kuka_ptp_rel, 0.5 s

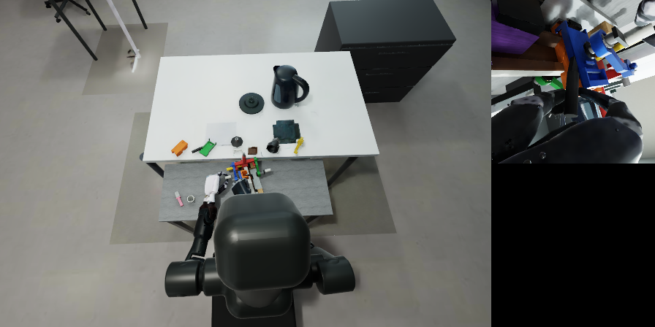R joints -15 -1 52 -9 -135 5 31, 402 41 37, 81 -28 -52, 47 84 27, 12, tips -1 103 165, -2 140 179, -10 98 117, -31 99 119, -48 100 120. L joints -5 10 -14 2 46 1 10, 446 129 -11, 49 -62 -61, 84 17 51, 13, tips -6 114 157, -7 156 166, 8 110 110, 33 113 109, 41 114 111. Camera 40 24 1092, 40 1 -92, -2 -100 -2

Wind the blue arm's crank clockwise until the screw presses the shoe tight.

R: GRIP(0.0)
L: PTP_REL {A1 2.30, A2 -0.18, A3 -0.53, A4 -5.59, A5 0.83, A6 2.53, A7 -2.20}
L: GRIP(0.0)
